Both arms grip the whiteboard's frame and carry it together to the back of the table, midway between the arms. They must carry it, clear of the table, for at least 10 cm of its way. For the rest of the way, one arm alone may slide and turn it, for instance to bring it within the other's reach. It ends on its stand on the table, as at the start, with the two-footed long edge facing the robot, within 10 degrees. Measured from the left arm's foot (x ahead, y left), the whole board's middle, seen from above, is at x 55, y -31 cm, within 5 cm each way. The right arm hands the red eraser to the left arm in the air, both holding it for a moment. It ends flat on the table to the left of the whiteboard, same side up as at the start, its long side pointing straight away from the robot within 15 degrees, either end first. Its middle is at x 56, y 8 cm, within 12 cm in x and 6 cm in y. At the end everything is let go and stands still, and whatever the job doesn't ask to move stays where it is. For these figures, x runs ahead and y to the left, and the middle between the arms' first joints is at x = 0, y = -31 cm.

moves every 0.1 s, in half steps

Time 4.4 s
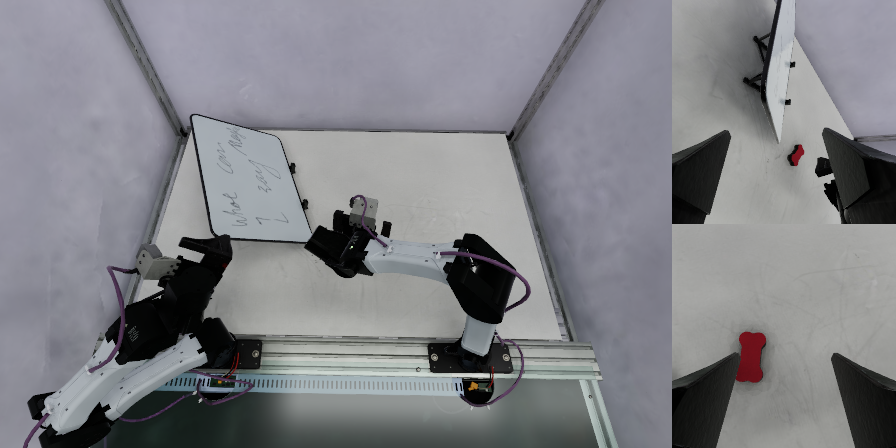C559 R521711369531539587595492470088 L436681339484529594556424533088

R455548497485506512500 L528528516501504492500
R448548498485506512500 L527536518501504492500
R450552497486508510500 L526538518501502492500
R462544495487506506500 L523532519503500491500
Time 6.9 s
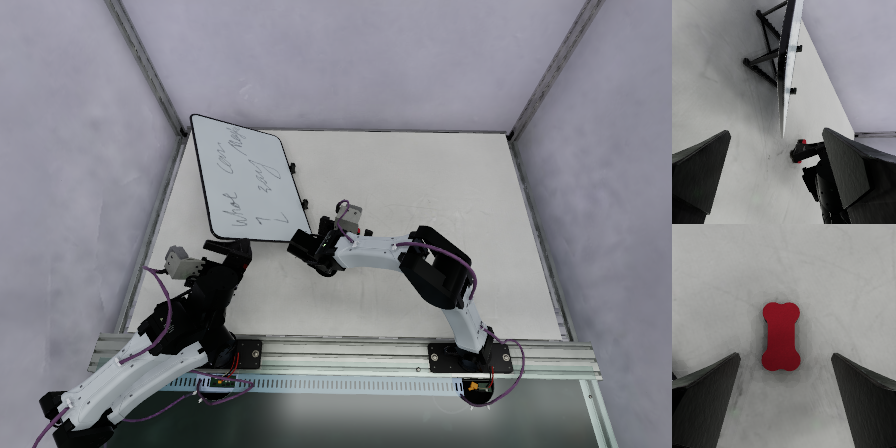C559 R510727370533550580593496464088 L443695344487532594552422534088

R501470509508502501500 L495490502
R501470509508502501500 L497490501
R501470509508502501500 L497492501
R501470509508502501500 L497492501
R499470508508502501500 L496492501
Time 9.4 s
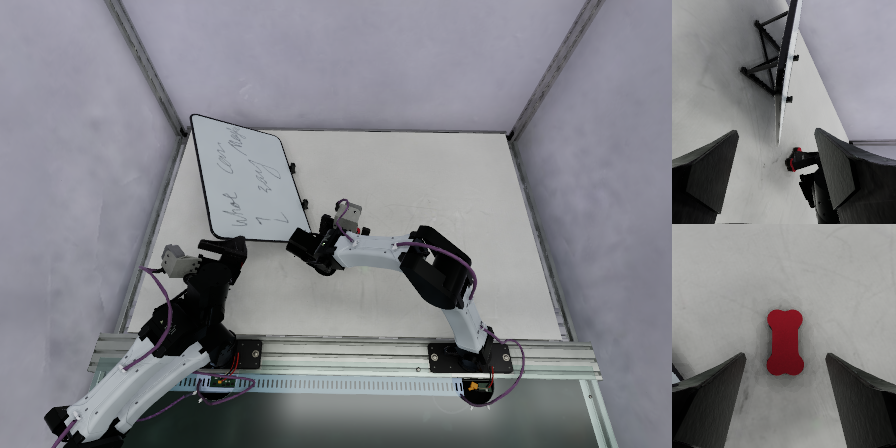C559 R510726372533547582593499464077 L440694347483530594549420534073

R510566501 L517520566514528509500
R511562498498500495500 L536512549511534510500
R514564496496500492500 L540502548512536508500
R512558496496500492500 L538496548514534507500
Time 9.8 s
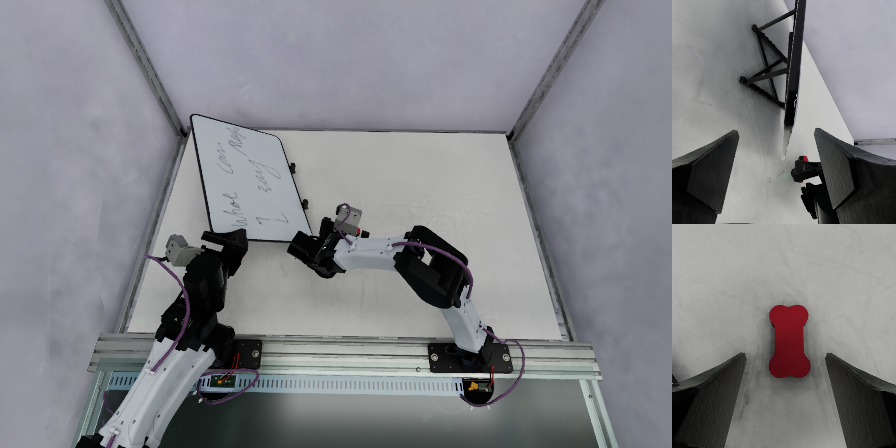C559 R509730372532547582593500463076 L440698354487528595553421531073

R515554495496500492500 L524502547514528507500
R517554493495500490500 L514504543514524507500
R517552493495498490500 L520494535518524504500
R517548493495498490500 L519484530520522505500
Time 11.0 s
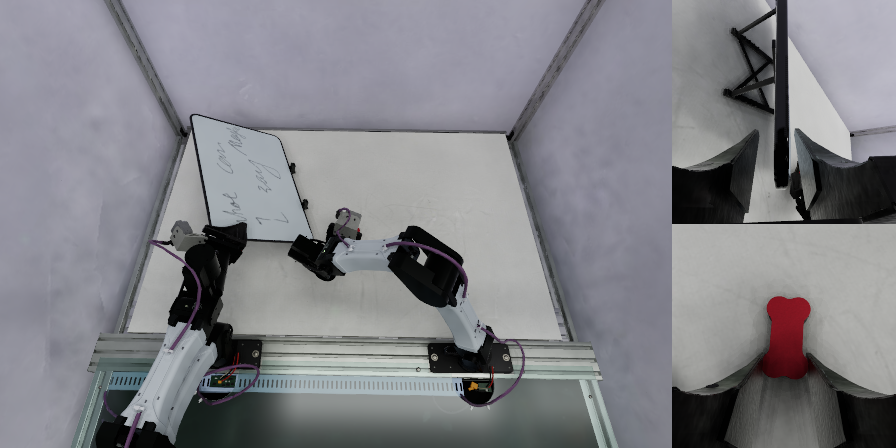C559 R509734372532546583593501463036 L441699363495521598557420520032

R513514494496500492461 L501492498506502502465
R513514494496500492466 L503492499506502502470
R513514494496500492467 L501494498506502502488
R513512494496500492467 L497504497499500502495
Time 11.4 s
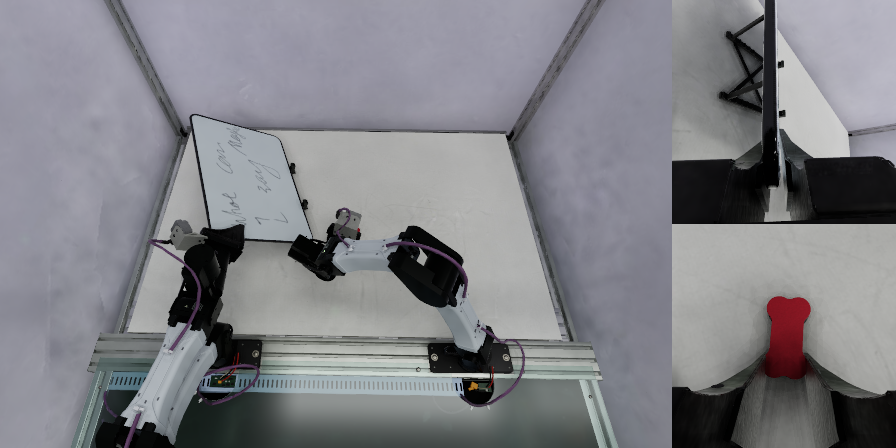C559 R509734372532546583593501463033 L441697363496519598558420518006

R513514494496500492467 L497502497500500500495
R511512493496500494490 L497502497500500500495
R511512493496500494490 L497502497
R510512495496500494490 L499502497
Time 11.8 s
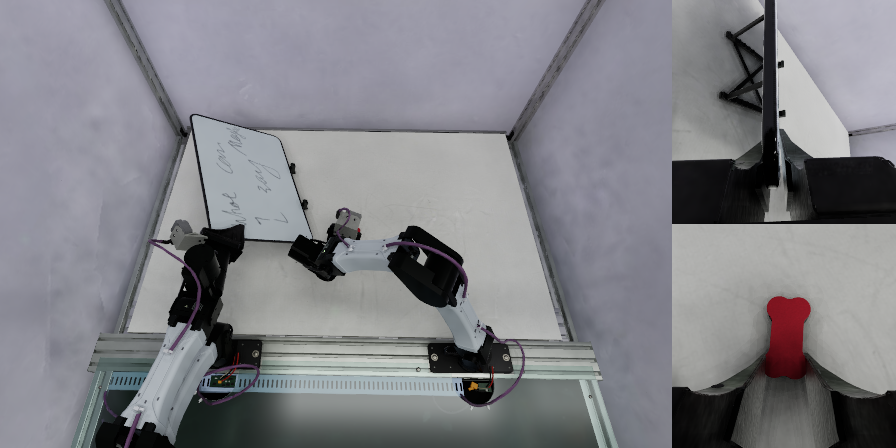C559 R510734372533546582593500463033 L441697363496519598558420518006

R508512494498498495490 L499502497
R508512494
R508512494 L499502497
R508512494 L499502497
R508512494 L499502497
R508512494 L499502497
R508512494 L499502497
R508512494 L499502497
R508512494 L497502497
R510512495 L499502497
R510512495 L497502497
R508486494 L492486512506498502495
R509462493 L484470526512496502495
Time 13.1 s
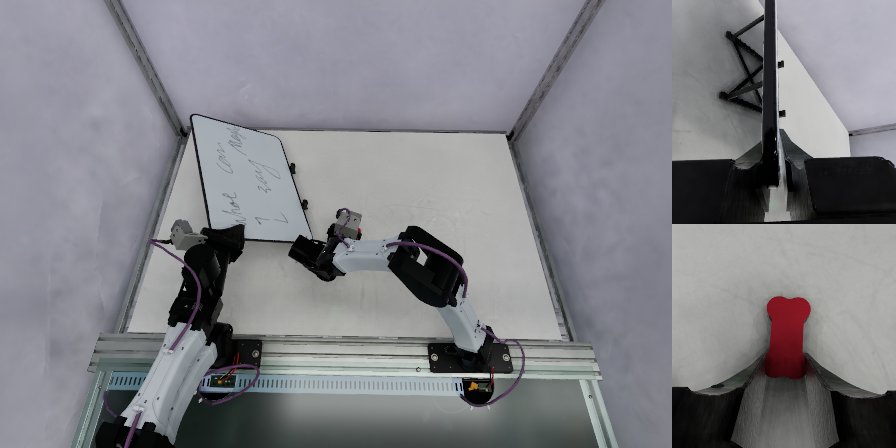C559 R510734372533546582593499463033 L441697363496519598558420518006

R510438491493494495490 L488460534516504503495
R508414488491488495490 L487450538520512505495
R496412494493474508490 L484450520520522505495
R484426498492462516490 L483450505519532507495
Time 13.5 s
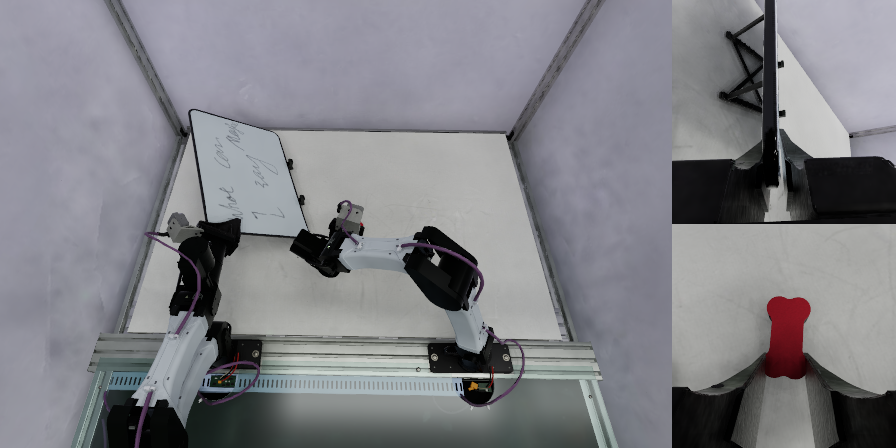C559 R512724371529546584595498468033 L437697368498519598558420516006

R484448497492450516490 L486450491519540507495
R482460498491442514490 L493452485519546507495
R473462499493434513490 L501452485519554507495
R463454497495430513490 L508452484519560507495
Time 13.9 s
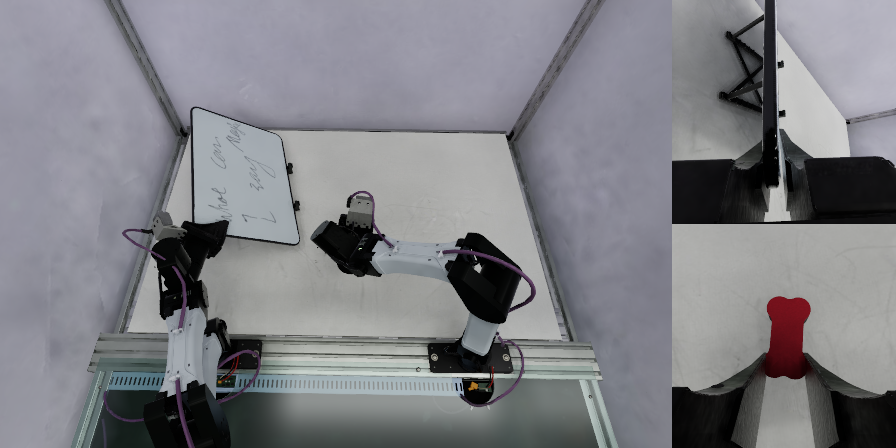C559 R514717370509551586599501489033 L430698366509518598559420510006

R458446498499428515490 L514452486519568507495
R457442495499426515490 L521454482519574507495
R458444492499426515490 L532460482518582502495
R460446488499424515490 L542464477515586499495
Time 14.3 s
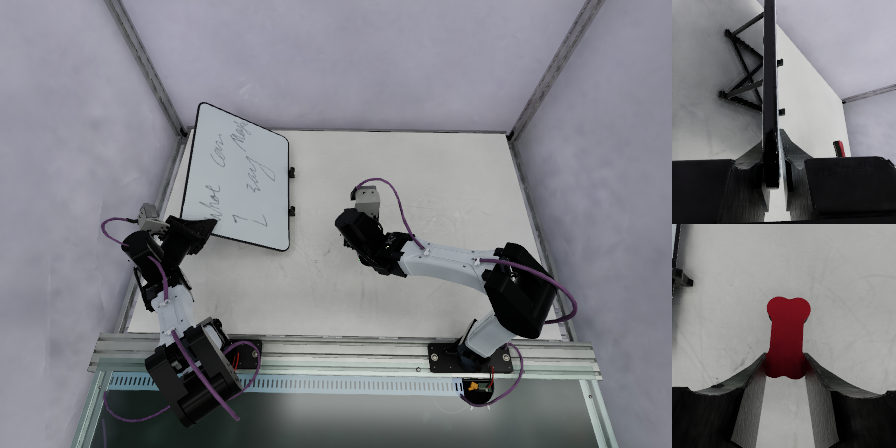C559 R514709370484552584599506515033 L423698368525519595560420500006

R461450484498424512490 L556468475513590494495
R463452478498422512490 L564474470508592488495
R463450474498422512490 L574470471510592484495
R464446470496420511490 L580468473512590483495
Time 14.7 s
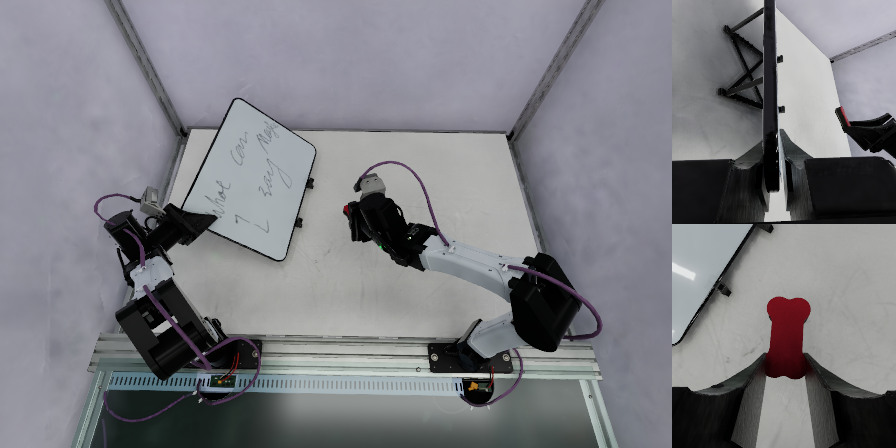C559 R514703371463553576592510538033 L423698370548520585559420486006

R468448465494420511490 L581466476513582481495
R469446461492420510490 L579466475512576479495
R464436464495420513490 L576464476512568477495
R462430465496418518490 L571462481511560476495
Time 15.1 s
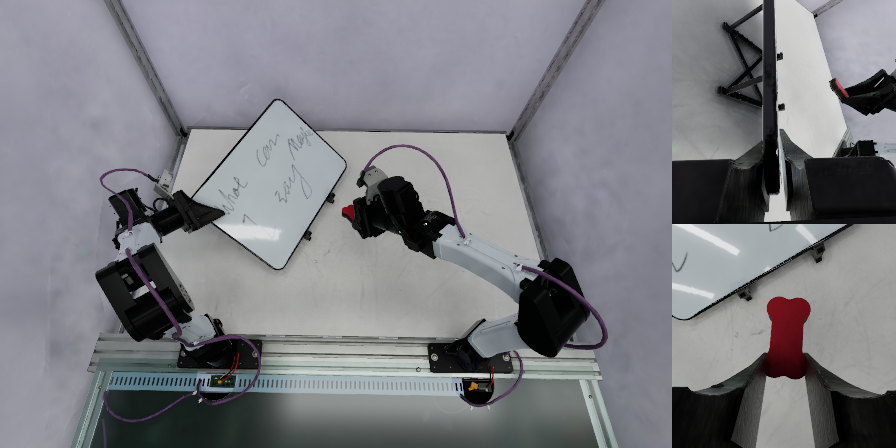C559 R515699369441557558576515563033 L429698374573521565552420468006

R461438467495418520490 L576462484511554474495
R461450467491418518490 L579462492509552474495
R462454465491418518490 L590462503508550473495
R465454462491418518490 L595462513507550475495
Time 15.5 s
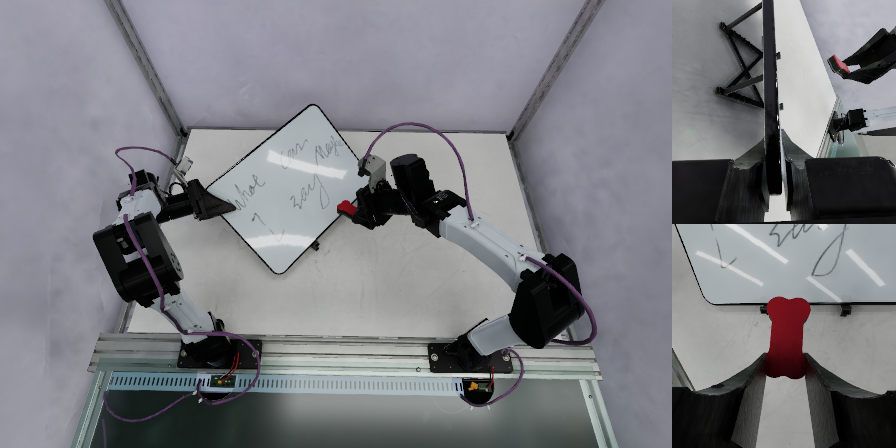C559 R513692369425556536555522580033 L437698379587519545541420456006

R470448460493422521490 L602466517504546476495
R474442459494428523490 L601470519504542478495
R476448460496436524490 L588472514501534479494
R479450458494436523490 L579478516499528480494
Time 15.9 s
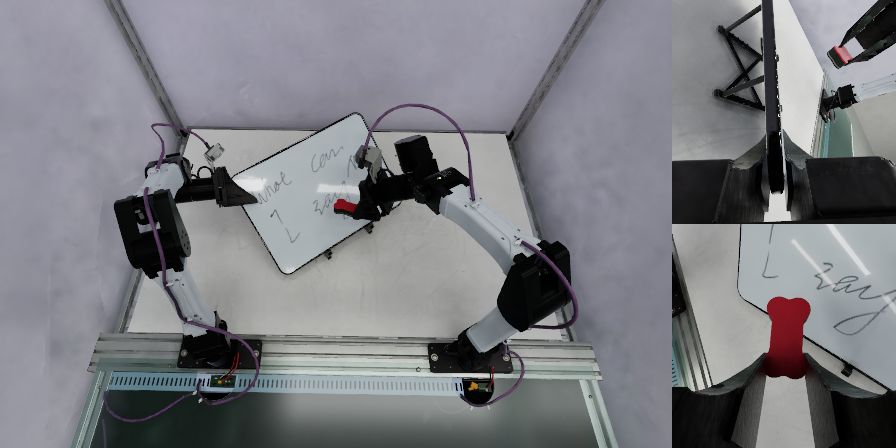C559 R512686368416553515533526591033 L450698384596517524528420447006

R480446461492434523490 L574482518496522482494
R480442465493434525490 L556482509493514483494
R484442462491436526490 L541482504495508483494
R488458455489446524490 L517488500497504490540
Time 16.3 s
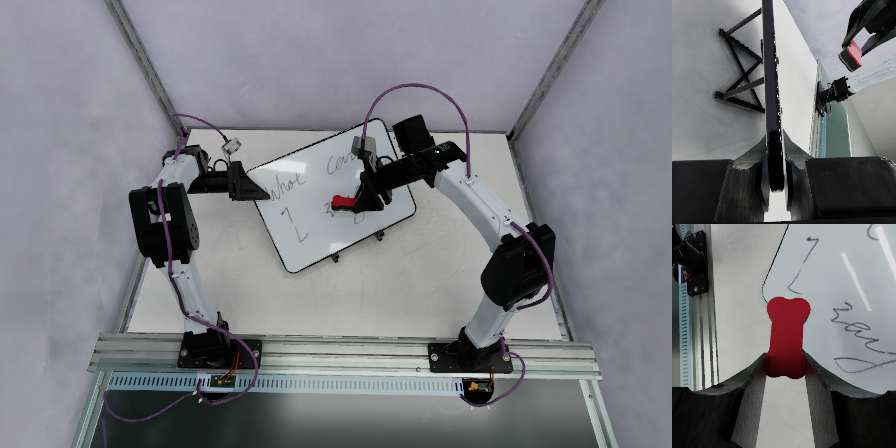C559 R511681368413550497513528595033 L457698387597516516522420445007

R490464456490456522490 L499494496499500496540
R489474460494470517490 L498494495499498496540
R485476469499480515490 L496482492504498495540
R484478479501486515490 L479472486505490493540
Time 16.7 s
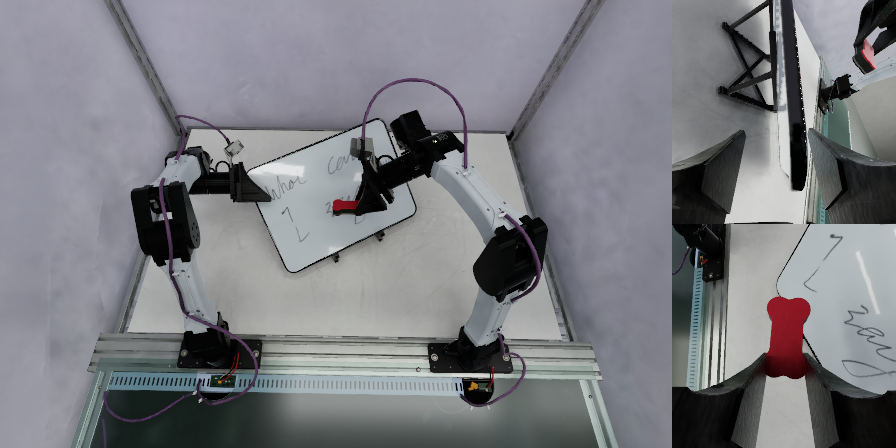C559 R512680366414550486501530596033 L457701387597518515523419446060

R482476485500488517490 L461466478503484492527
R484476486500488517490 L440466466499476496505
R484476486500488517490 L419456460499468497500
R484476486500488517490 L427456461499470497500
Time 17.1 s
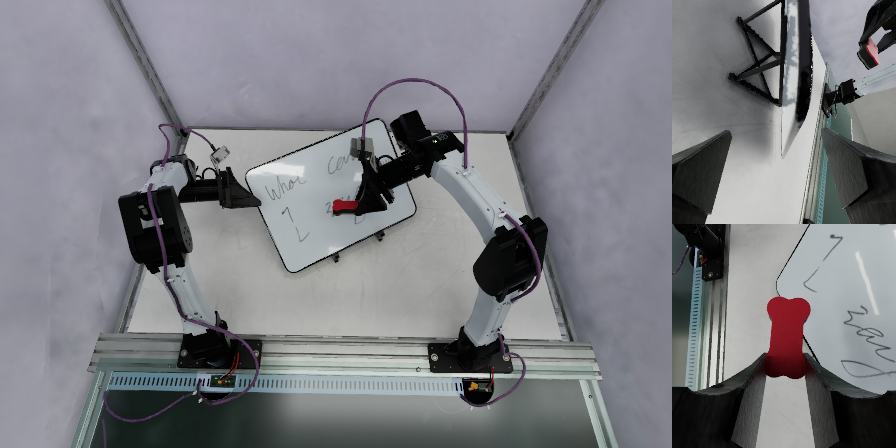C559 R512680366414550486501529596033 L448701383595521525531419450087

R484476486498490516490 L445448453503474499500
R484476486498490516490 L462446446504476499500
R484476486498490516490 L501438439507486498500
R484476486498490516490 L532426439510494497500
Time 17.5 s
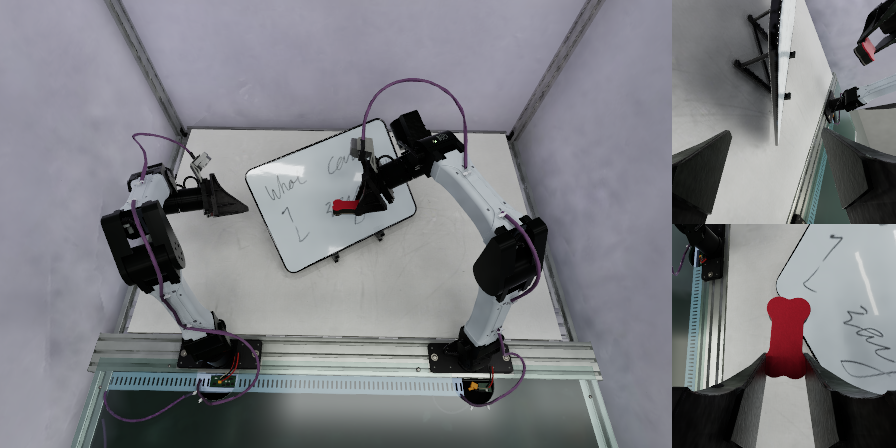C559 R512680366414550486501529596033 L443697376591525535539420454087

R484476486498490516490 L557420446511500493500
R484476486498490516490 L553436457507502492500
R484476486498490516490 L556438456505502491500
R484478486499490515490 L554436456505502491500
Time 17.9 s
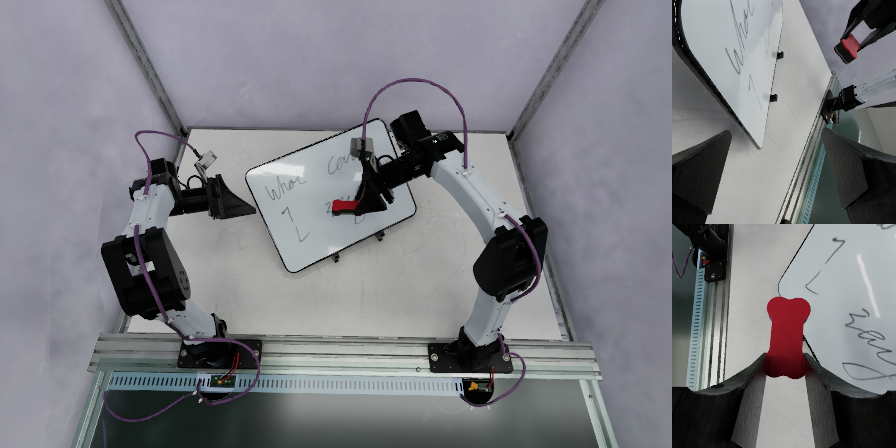C559 R512679365414548485499529596033 L449690371590525535541424450087

R487480489500492513490 L562432446503502491500
R490484492500494511490 L550438456505502491500
R492486493501494509490 L549438458505502491500
R491488495502496507490 L549442458505504491500
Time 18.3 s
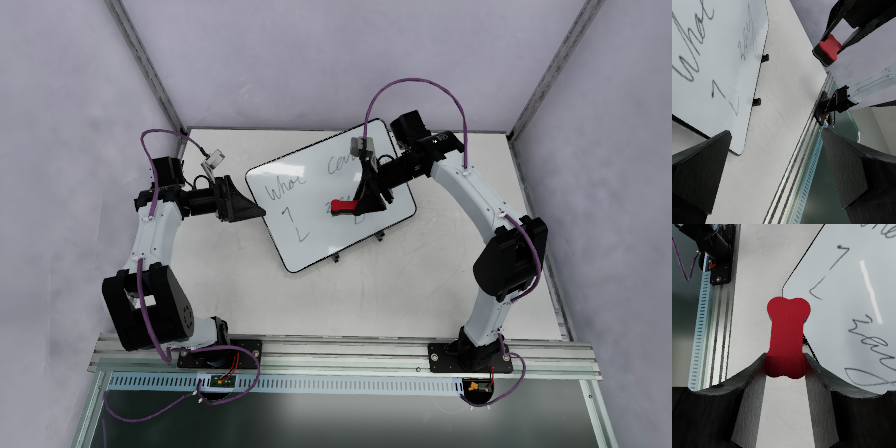C559 R511678365413546483497530595033 L457681365590524536541426447087

R493490495500496506490 L561440447503506491500
R493490495501496504490 L551444452505506491500
R493490495501496504490 L550442454507506492500
R493490495501496504490 L552444455507506492500
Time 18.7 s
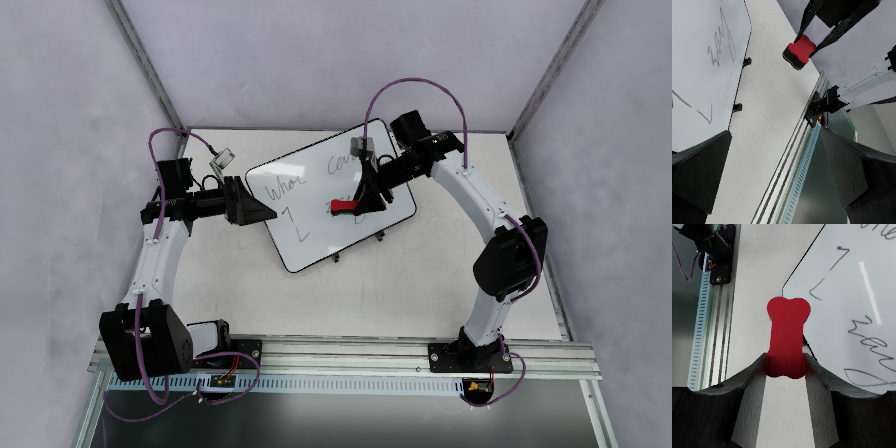C559 R511678365413545483496529596033 L466674359591523535539427444087

R493490495501496504490 L561446447505510493500
R493490495 L551452452506508494500
R493490495 L549448458510510495500
R493490495 L550448461511510498500
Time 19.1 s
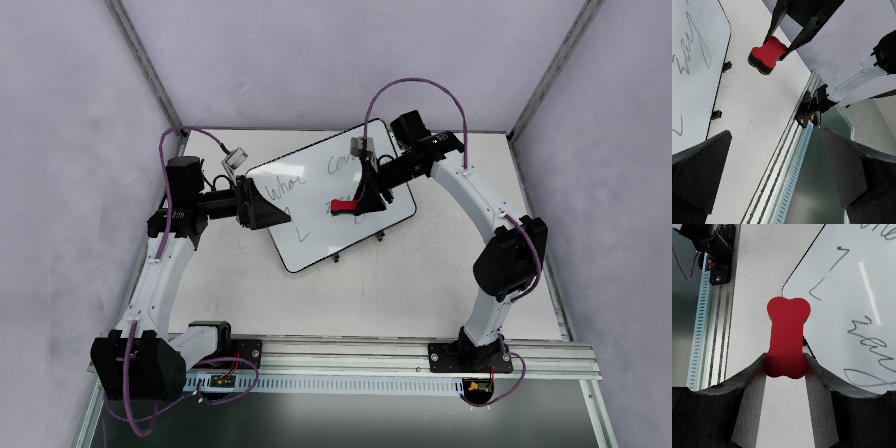C559 R511678365413545483496529596033 L474667353593521531537429439087

R494490494 L560442456513514498500
R494490494 L548442462516512497500
R496494494 L549446481525518502500
R495496496 L554458498531524509500
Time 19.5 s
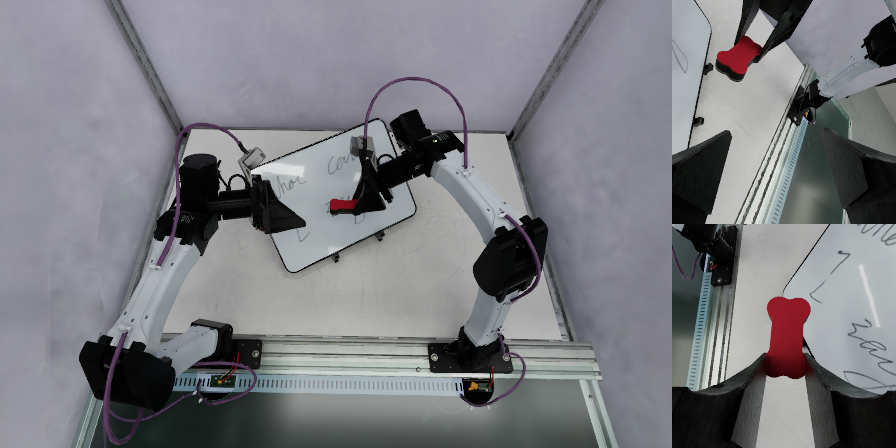C559 R511677364412545482495528596033 L482663349594522527534432435087

R497496497 L547484504530538511500
R497498497 L530512504526546509500
R497498497 L498532518526544505500
R497498497 L481532525528544499500
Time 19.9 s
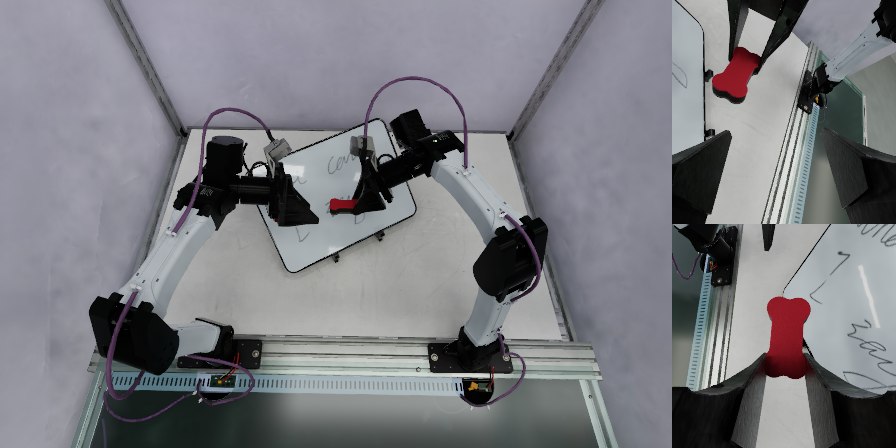C559 R511677365412544482495528596033 L489666355596527511526442423087

R497498497 L474524531533542497500
R497498497 L476518532538540494500
R497498497 L494512517539544497500
R497498497 L508508507537546496500
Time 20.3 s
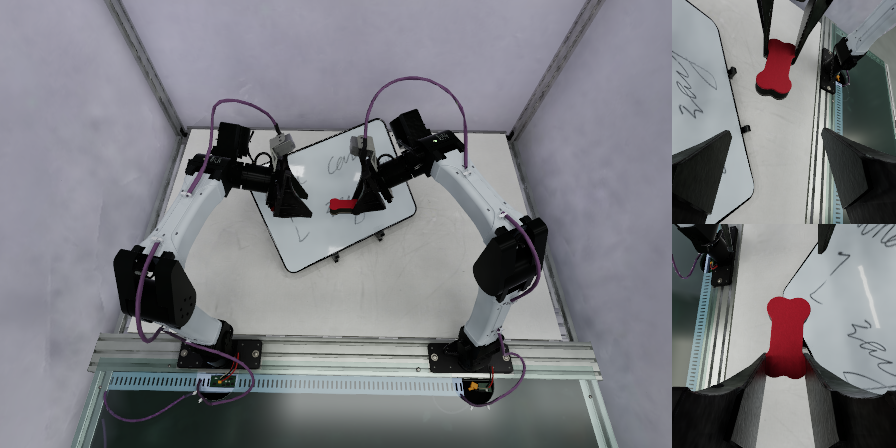C559 R511677364412544482495528596033 L486674365595532501516455412087

R497498497 L527502495536542500500
L541500485533538501500
L558504474525526501500
R501504498 L557504482522514499500
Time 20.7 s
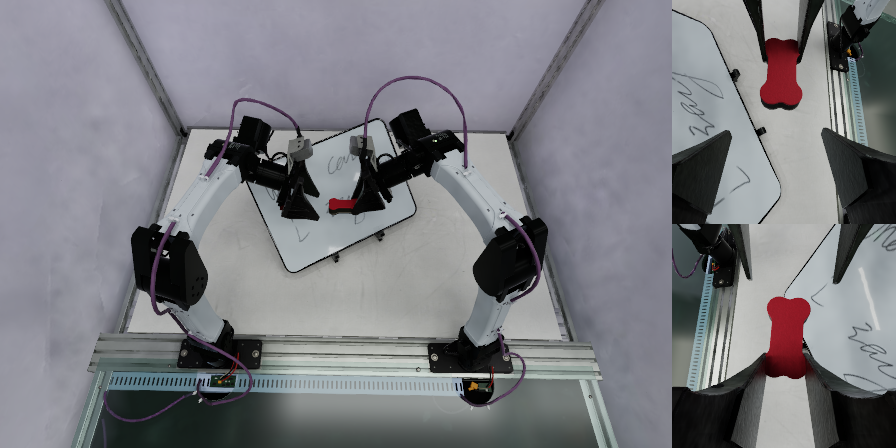C559 R510676364412544482494528596033 L493678365592537490503468405087

R503504499 L541504493514504496500
R500504500 L534502495508498494500
R502504501 L530490494506496494500
R502504501 L532482488507498492500
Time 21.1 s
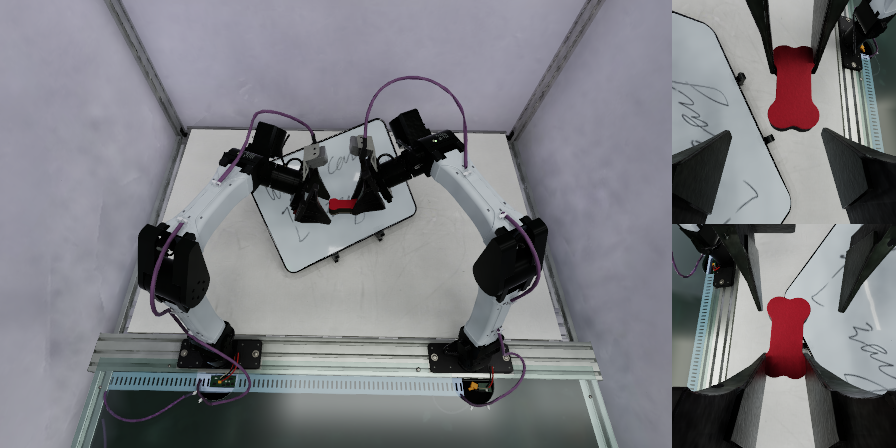C559 R510676364412544482494528596033 L499683366591540492504471404087

R502504501 L527476484507500492500
R502504501 L521474484506500489500
R500504500 L516476485503500491500
L515478482503502491500
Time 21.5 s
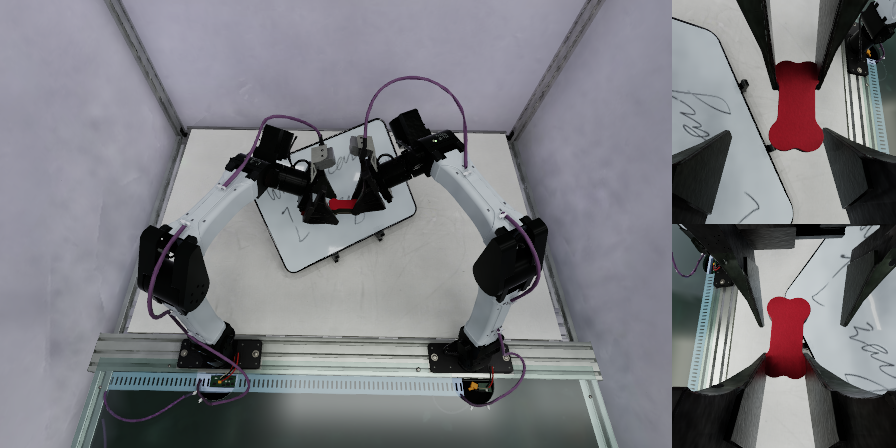C559 R510676364412544481494528596033 L502683367592540494506473404087

L508472477500506489500
L499466472498508487500
L495466473496510486500
L495466473496510486500
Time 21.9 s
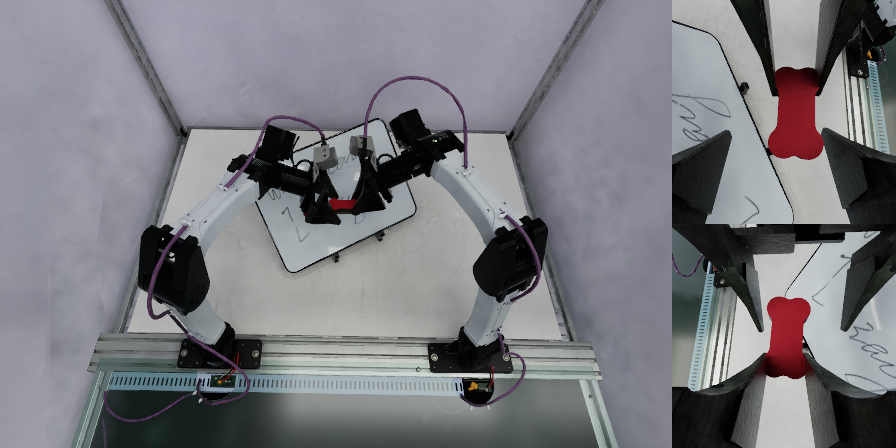C559 R510676364412544481494528596033 L504683367592539494506473404087

L495466473496510486500
L496468471498510489500
L497468471498510489500
L497468471498508489500
L495468473498508489500
L494468475498508489500
L494468475498508489500
L495468473498508489500
L495468473498508489500
L495468473498508489500
L495468473498508489500
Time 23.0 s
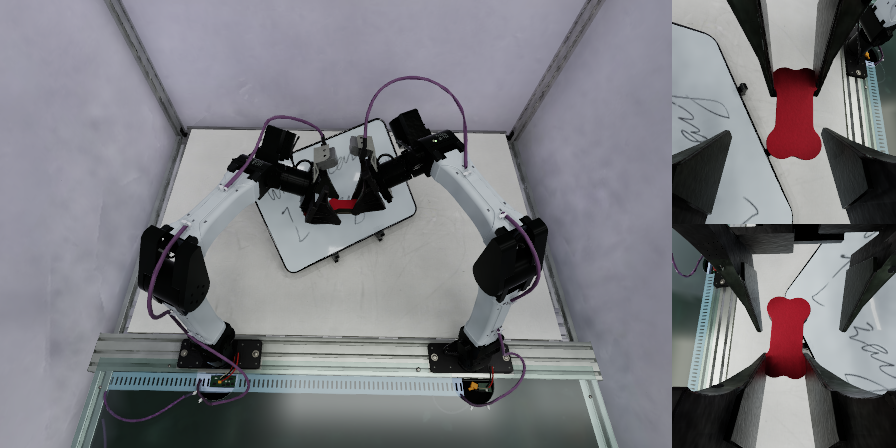C559 R510676364412544481494528596033 L504683366592539494505473404087

L495468473498508489500
L497470473498508489500
L497478478497508490500
L496492486496504494500
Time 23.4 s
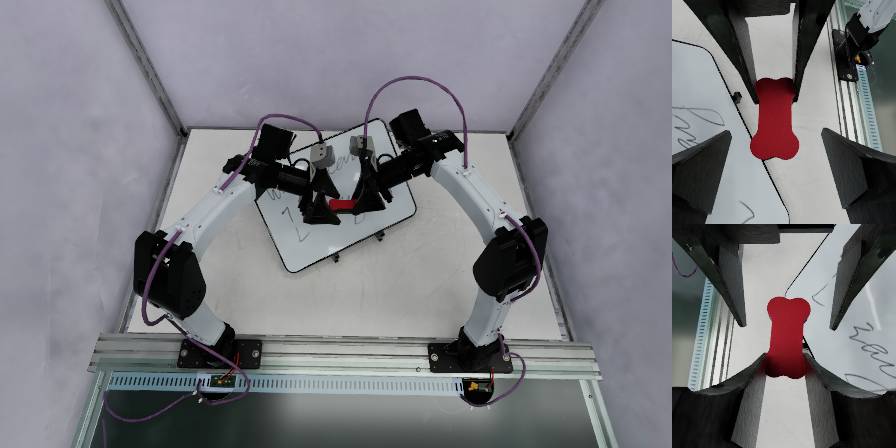C559 R510676364412544481494528596033 L504678364593535492501474403087

L496504492494502498500
L495508496
L497506497
L497506497
L497506497
L497506497
L497506497
L496506499
